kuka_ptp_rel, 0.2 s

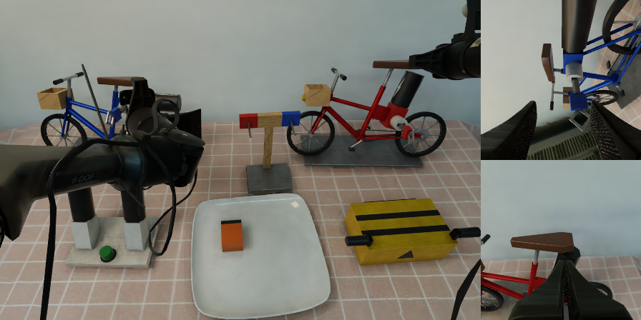R joints -5 103 -85 8 19 -9, 537 -331 251, 84 -3 -54, -3 -100 1, 0. L joints -32 110 -70 92 62 -22, 476 220 202, 82 53 -22, -31 8 -95, 53. Camera 15 16 541, 70 1 -72, 0 -100 -2

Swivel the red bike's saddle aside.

R: PTP_REL {A1 -0.10, A2 0.03, A3 -0.11, A4 0.14, A5 0.19, A6 -0.36}
L: PTP_REL {A1 -0.03, A2 2.18, A3 -3.35, A4 -0.84, A5 -1.91, A6 1.05}
L: GRIP(52.3)
